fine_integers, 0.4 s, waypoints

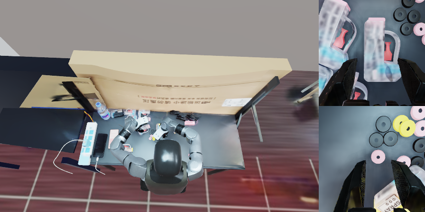R 255 26 28, -21 15 -97, 64 77 -2, 32. L 304 169 39, 12 -35 -93, -92 -40 4, 53. Camera -86 41 1152, 46 1 -89, 5 -100 1
25493,2567,2829,-9852,-27152,-1063,3166,30441,16920,3910,24127,-15671,4278,5307

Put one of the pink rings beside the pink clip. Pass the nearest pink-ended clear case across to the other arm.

25542,2621,1414,-9954,-27088,-1068,3072,31077,16558,4077,24077,-15993,4453,5242
